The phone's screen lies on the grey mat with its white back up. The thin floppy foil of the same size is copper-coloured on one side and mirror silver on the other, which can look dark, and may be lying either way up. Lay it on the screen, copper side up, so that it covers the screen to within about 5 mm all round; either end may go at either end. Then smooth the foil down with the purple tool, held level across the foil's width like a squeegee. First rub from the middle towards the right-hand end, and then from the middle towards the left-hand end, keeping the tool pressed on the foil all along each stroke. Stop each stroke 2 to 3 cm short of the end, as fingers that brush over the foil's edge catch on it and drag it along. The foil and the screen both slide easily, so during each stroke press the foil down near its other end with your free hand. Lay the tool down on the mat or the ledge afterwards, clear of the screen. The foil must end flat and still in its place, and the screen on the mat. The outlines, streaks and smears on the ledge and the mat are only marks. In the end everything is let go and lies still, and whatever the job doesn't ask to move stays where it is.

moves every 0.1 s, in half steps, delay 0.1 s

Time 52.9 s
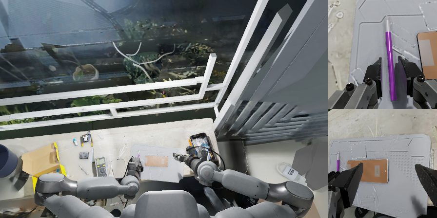C564 R521806331464583543591542496069e632728264 L459836329501582557600502496023e376736274

L477418512503502496512
L456414516503500496524
L452416517503502496519e454436430
L441414521504502499528e458434419
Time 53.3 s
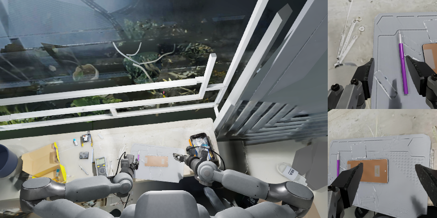C564 R521806331464583543591542496069e632728264 L451823330501583556600501496046e369726267

L444416518505500497520
L471444515505500497512
L500474512
L511492506
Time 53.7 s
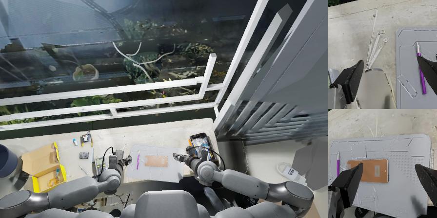C564 R521806331464583543591542496069e632728264 L441811332501582557600501496070e363715254

L509494506
L509492506
L509492506
L507494503
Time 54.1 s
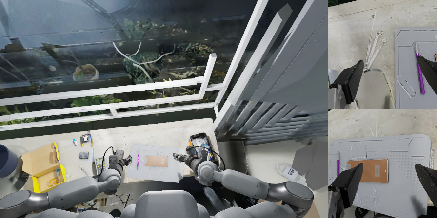C564 R521806331464583543591542496069e632728264 L441811333502582557600500496070e363715254

L506498501
L504498501
hold
hold
